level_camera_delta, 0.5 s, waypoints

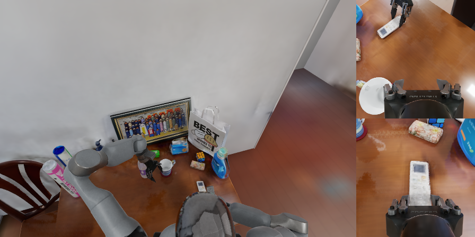R 150 1280 483, -11 85 52, 98 0 21, 50. L -142 1130 540, 35 91 -21, -51 0 -86, 75. Camera 1297, -1 73 68, 100 2 0

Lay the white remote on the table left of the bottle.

R499467499500500500489 L500500500500500500501
